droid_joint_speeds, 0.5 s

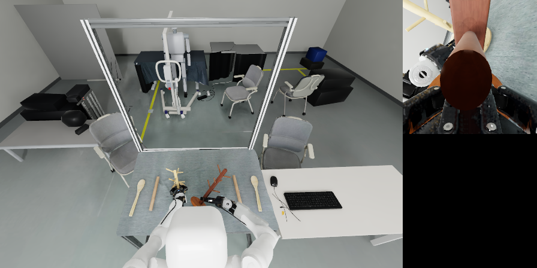R joints -28 -29 53 -88 -7 1 27, 414 -64 130, 40 82 -41, 26 -53 -80, 22. L joints -31 -6 -32 -55 -67 38 -24, 563 127 63, 82 17 -55, -21 98 0, 23. Camera -75 -26 1278, 70 -4 -71, -6 -100 0

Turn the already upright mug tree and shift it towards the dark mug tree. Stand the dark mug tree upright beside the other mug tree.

[-0.16, -0.01, 0.18, 0.15, 0.48, -0.47, 0.01, 1.00, -0.03, 0.05, -0.14, 0.04, 0.18, 0.04, 0.10, 0.37]
